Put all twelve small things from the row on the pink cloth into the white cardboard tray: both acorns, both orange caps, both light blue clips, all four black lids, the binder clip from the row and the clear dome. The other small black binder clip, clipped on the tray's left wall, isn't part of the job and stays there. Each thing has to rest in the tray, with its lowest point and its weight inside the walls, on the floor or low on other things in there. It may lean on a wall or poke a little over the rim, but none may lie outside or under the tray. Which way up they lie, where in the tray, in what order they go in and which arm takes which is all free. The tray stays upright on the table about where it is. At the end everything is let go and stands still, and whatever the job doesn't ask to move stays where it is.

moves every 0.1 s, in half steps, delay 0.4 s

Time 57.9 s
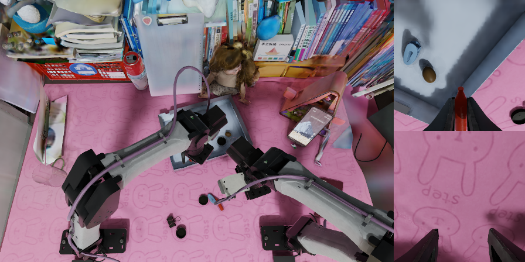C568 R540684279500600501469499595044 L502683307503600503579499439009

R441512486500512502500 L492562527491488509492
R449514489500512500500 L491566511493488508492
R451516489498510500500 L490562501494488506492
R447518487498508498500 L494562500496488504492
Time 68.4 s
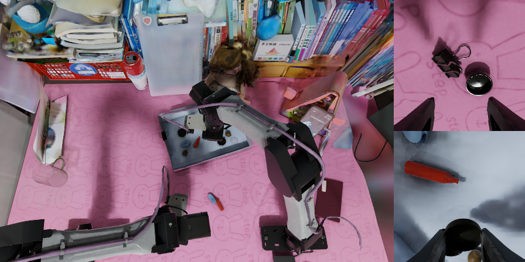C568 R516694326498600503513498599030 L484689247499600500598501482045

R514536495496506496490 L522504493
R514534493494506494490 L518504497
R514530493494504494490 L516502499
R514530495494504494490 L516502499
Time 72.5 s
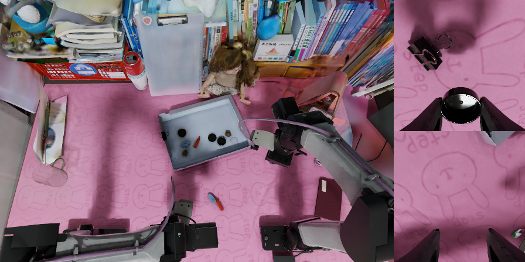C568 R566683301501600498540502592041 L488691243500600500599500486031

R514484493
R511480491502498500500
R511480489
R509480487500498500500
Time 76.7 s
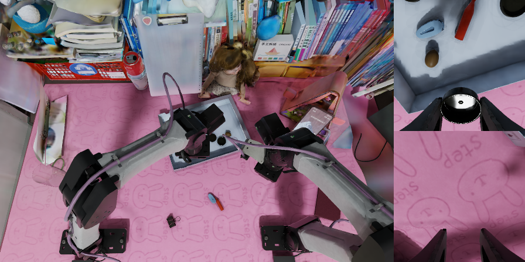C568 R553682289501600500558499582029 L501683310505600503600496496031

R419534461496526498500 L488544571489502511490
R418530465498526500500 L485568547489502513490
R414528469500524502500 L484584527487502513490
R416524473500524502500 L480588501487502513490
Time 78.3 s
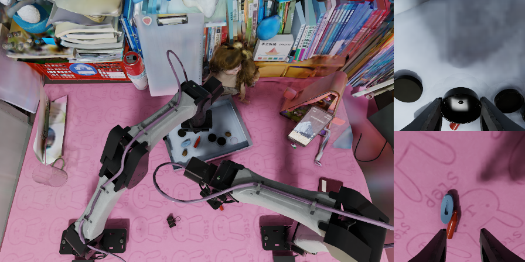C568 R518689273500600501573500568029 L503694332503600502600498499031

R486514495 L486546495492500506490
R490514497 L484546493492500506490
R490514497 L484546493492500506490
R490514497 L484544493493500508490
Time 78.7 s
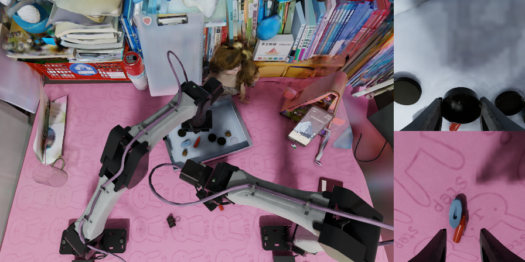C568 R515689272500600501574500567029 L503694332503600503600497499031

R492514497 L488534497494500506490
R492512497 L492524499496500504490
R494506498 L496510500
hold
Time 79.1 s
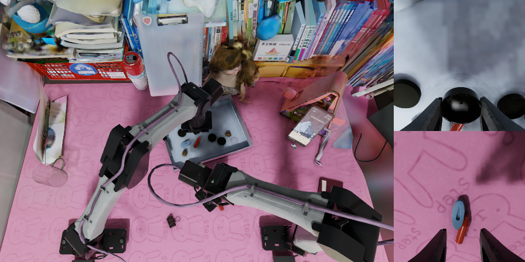C568 R515690272500600501575500567029 L503697331502600501600498499031

hold
hold
hold
R502520500498508498500 L498498500500502500514
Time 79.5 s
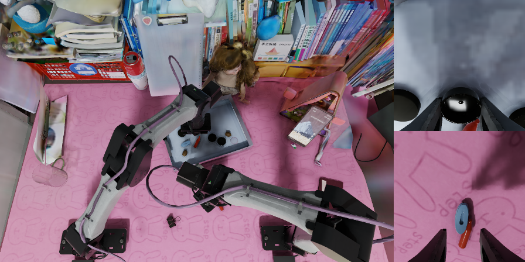C568 R513691272500600501575500566029 L502700331500600500600500500031

R504540500498518500500 L498498500500502500511
R504558498500518500500 L498470500500502500508
R508566497500516500500 L500438500
R506548498500510500500 L500410500
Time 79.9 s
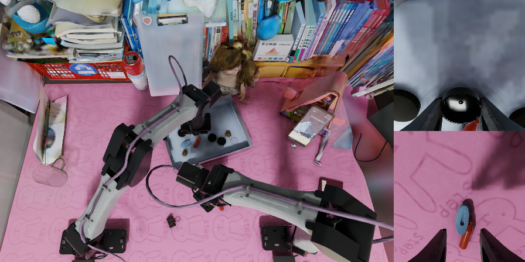C568 R513691272500600501575500566029 L502700331500600500600500500033

R502526500500506500500 L500394502
R500510500 L483398489
R504506500 L468408474
R508506497 L441438458494502506500
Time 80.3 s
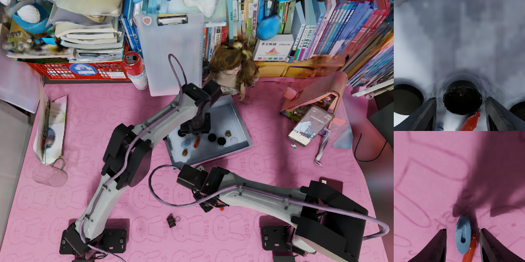C568 R514700271501600500580499560029 L502695332501600500600499499042

R508506497 L429442450498504502500
R510504495 L423446451504506498500
R510504495 L434450466511506491500
R508504497498500498476 L442462474513508489500
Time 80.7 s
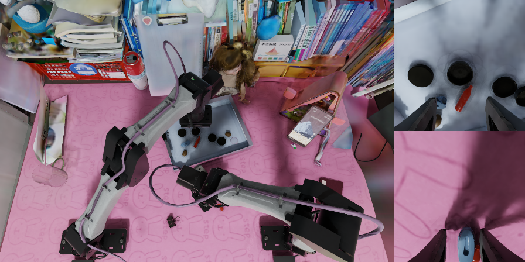C568 R513700272499600501581500559029 L500686330499600498600501499042

R504502498500500500476 L442472476513508489500
R502498500500500500489 L442476474513510489500
R502494500500500500492 L442476474513510491500
R502476500500500500492 L446474475513510491500
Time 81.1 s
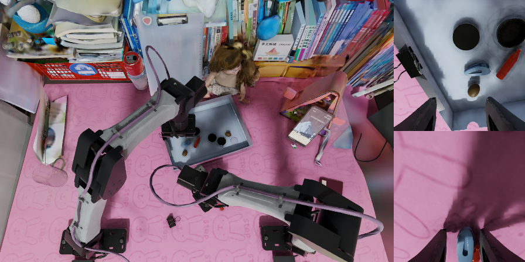C568 R513701272500600501581500559022 L486683320496600494600504497042

R502462500500500500492 L455476481513508491500
R502454500 L463478486511508491500
R498442502 L473488492512506493500
R492438505 L482494497510506493500
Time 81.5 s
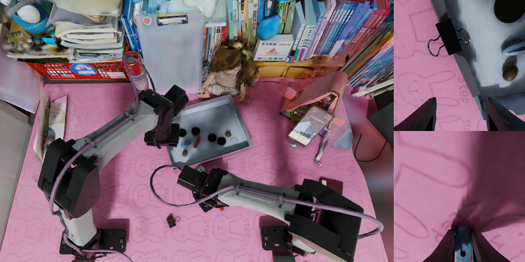C568 R513701272500600501581500559014 L473683312497600495600503493042

R494442504 L488498499510506493500
R496448504 L492496503510506493500
R498458502 L496492504510504493500
R498466502 L500490506510504493500
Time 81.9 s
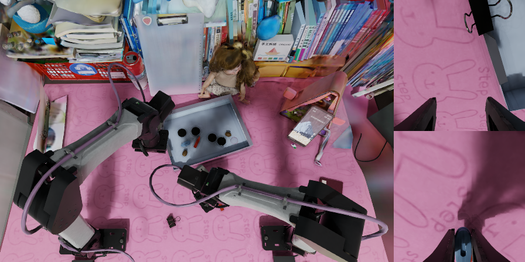C568 R514698271502600500581499559014 L467683309498600496600502491042

R496472504 L503492508510504493500
R494474504 L503494508508504494500
R490474507502500506490 L505496508508504494500
R490476505502500506490 L505492508508502495500
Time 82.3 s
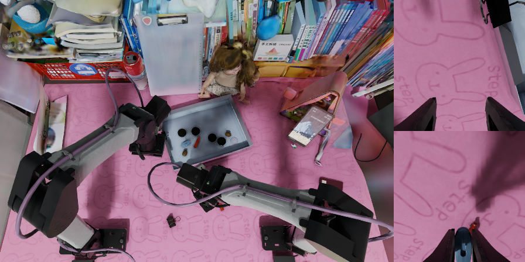C568 R514693271502600499581499559014 L464687308498600496599502489042

R494486502 L506488506508502495500
R500496500 L506484506508500495500
L506484506506500496500
L504484506506500496500
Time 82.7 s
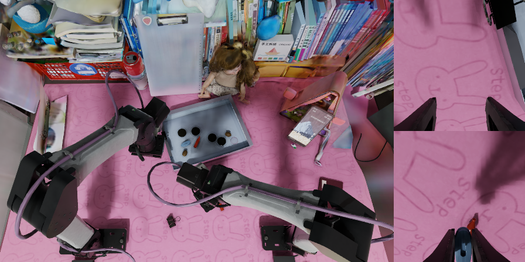C568 R514690272500600500581500559014 L464688308498600497599501487042

L504484504506500496500
L504484504506500496500
L504486504
L502494502
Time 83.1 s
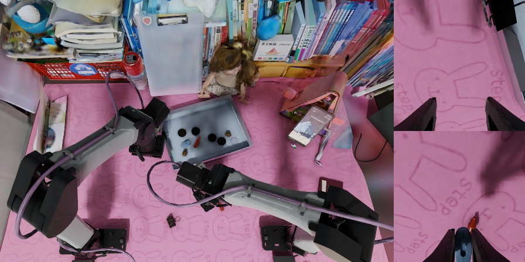C568 R514690272500600500581500559014 L464689308498600497599501487042

hold
hold
hold
R508494528 L502500496500504500500
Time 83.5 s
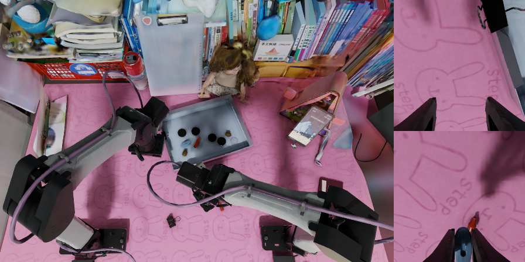C568 R514690272500600500581500559014 L464686308500600500599500487042

R516486555 L504500494500508500500
R521484579 L505502488500520500500
R524488587 L507500482500530500500
R525500583500492496490 L508498473500538500500
R529508578497492492490 L514498467500544500500
R529510580497490492490 L516498461502544500500
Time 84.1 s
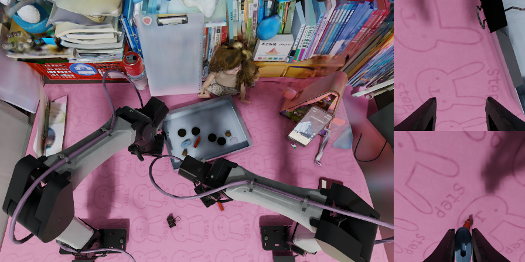C568 R515687278498600501583502556014 L464687308500600500599500485042

R529508582498490494490 L517500455502544500500
R529508582498490494490 L519500447502544500500
R529508582498492494490 L521498445502544500500
R527510580498492494490 L524498436500544500500
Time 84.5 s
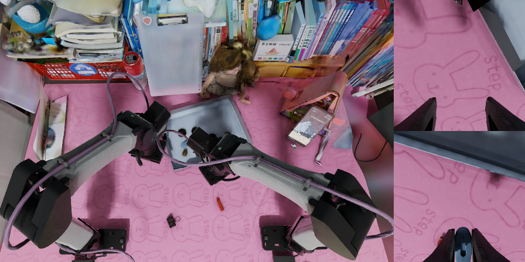C568 R518686293498600501583501556014 L466687303500600499594500466042

R529510580496492494490 L526500430500542500500
R531510580496492494490 L525502424500542500500
R531512580496492494490 L525502420500540500500
R531512576496492494490 L527502420500540498500
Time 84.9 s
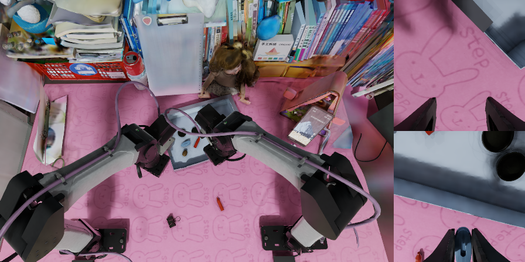C568 R522685307497600502583501556014 L468687293499600499584500446042

R531514574494492494490 L527500418502538498500
R531520574494494494490 L527502418500538498500
R533526574494494494490 L527502418500538500500
R525526545494494494490 L519502449500524500500
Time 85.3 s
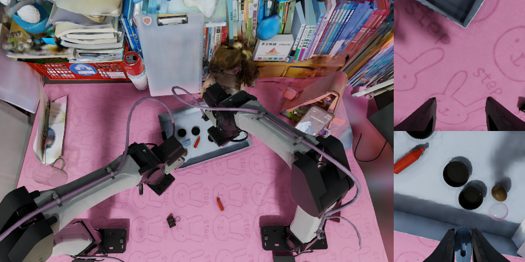C568 R525685322497600503583501556014 L473687280499600499569500428042

R520544525492494495490 L515506453500522500500
R515554511492494495490 L513508457500520500500
R511562515494496494490 L515508451500522500500
R507552514496496496490 L512506465500514500500
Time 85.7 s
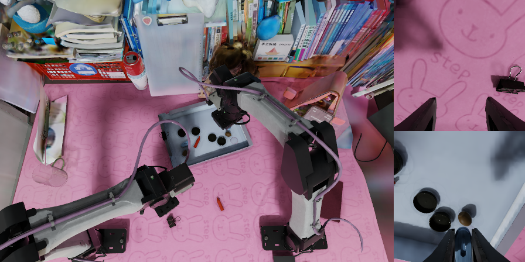C568 R529686335497600504582500557014 L477687267500600500552500414042

R505544514 L508506473500510500500
R505538512 L508508475500510500500
R505542510 L508510475500510500500
R506546504 L506510476500508500500
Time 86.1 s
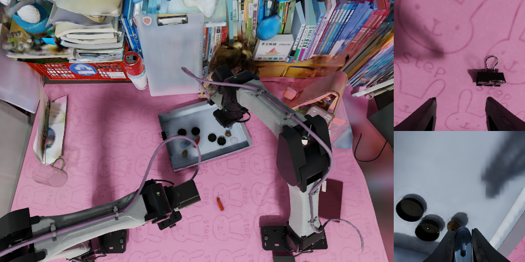C568 R530691335499600500581501558014 L479688261499600500543500410042

R508548499 L505510482500506500500
R510548497496500496490 L505510482500506500500
R510546497496500496490 L507510482500506500500
R510546497496500496490 L507510482500506502500
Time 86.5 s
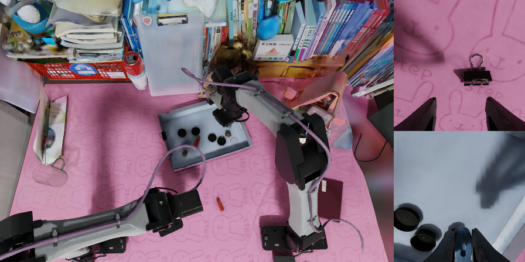C568 R530693337498600502581500559014 L480689257500600500537500407042

R510542497496500496490 L503510488
R510538497496500496490 L499508492
R510534497496500496490 L498508498
R510532497496500496490 L498508498
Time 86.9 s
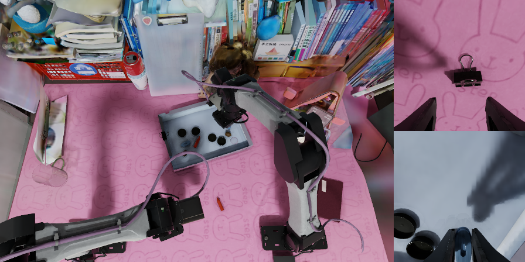C568 R530695337498600502581500559014 L481690254500600500533500406042

R510532495494500496490 L498508498
R510528495494500496490 L498508498
R508518497 L498508498
R504504500 L498508498
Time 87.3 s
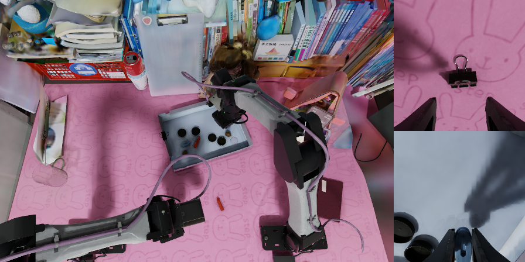C568 R530697338498600502581500559014 L481690253501600500531500405042

L500504500
hold
hold
hold
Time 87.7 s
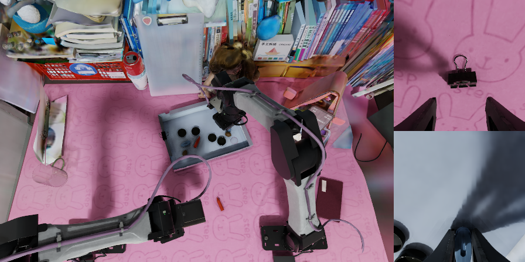C568 R531700337499600499581501559014 L481690253500600500532500405042

hold
R500500500502500498514 L498522498500496500500
R500500500502500498511 L498542496500494500500
R500470500502500500508 L498558496500494500500
R498438500 L502562500500494498500
R498410498 L510538503502496494500
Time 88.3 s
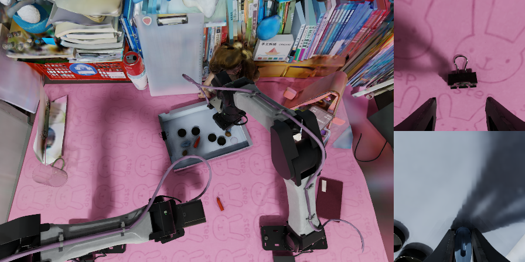C568 R531700337500600499581501559016 L481691253500600500533500405042

R496386502 L516518503501498492500
R509380487 L516500503501498492500
R524382470 L510498503
R545408449 L506498502
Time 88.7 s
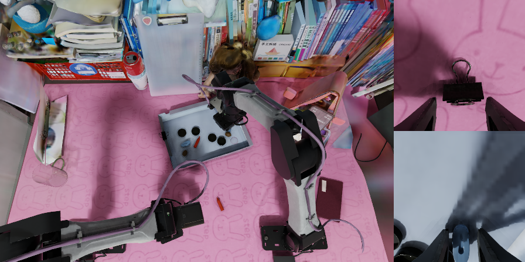C568 R532698337501600499581500559025 L479701252497600499535501406042

R558438436
R565468426
R562478434
R557478444506498504500 L500498500500500500476
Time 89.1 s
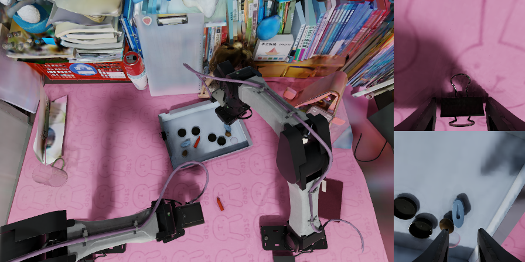C568 R534685336500600501581499559025 L481701253499600500536500407042

R553476453510496505500 L500498500500500500476
R551476455510496505500 L502496500500500500486
R553478455510496505500 L502492502500500498487
R553482455510496503500 L502472502500500498487
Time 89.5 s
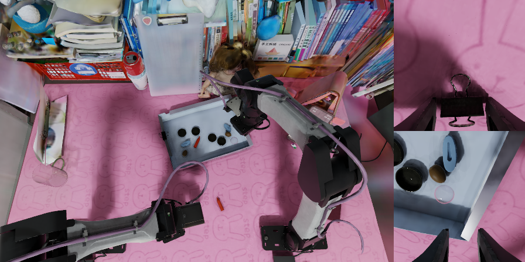C568 R545684324502600496582501558025 L481701253499600500536500407036

R555484450510496503500 L502450500
R553484453508496503500 L504432500
R549484457508496503500 L504426500
R534484472508494503500 L496442498
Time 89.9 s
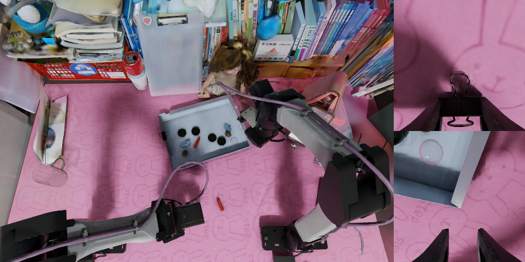C568 R557683313502600496582501557025 L481701252499600500536500407031

R526484474508494503500 L488466497
R523484479508494503500 L488484495
R521484479506496504500 L492490497
R517484483506496504500 L498490498
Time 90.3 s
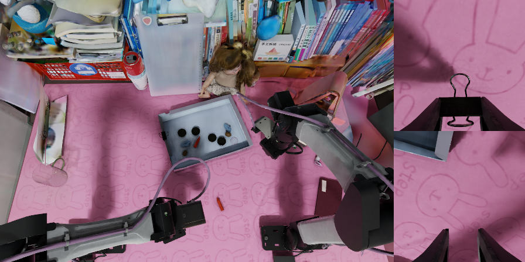C568 R566683305501600497582501557025 L483692253502600501536500407031

R511482487506496502500 L500490500
R507480486504496502500 L502490500
R507476488 L504490500
R507476486 L504490500
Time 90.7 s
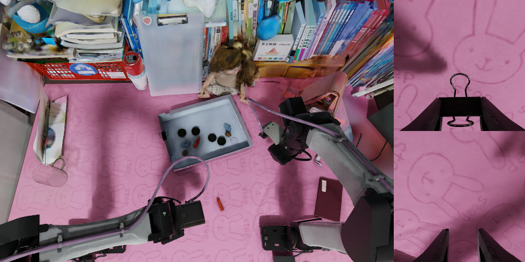C568 R570683301501600498582500557025 L481691253500600500536500407031

R509476481 L502494500
R507478482
R503482484
R499484486
